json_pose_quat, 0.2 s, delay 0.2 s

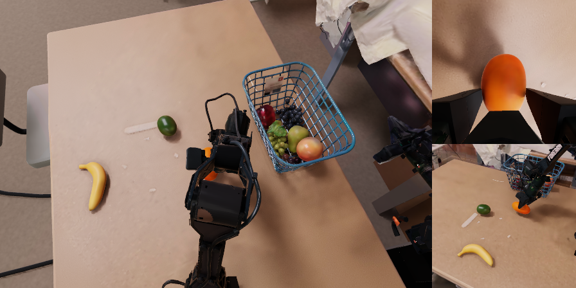R 343 -98 53, 34 24 -91, 18 93 31, 56. Camera 4 -15 842, 45 -13 -88, -26 -97 1
{"arm": {"position": [0.343, -0.098, 0.053], "rotation": [0.160, 0.116, 0.970, 0.141], "gripper": 0.056}}

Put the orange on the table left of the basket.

{"arm": {"position": [0.342, -0.098, 0.038], "rotation": [0.159, 0.114, 0.970, 0.142], "gripper": 0.080}}
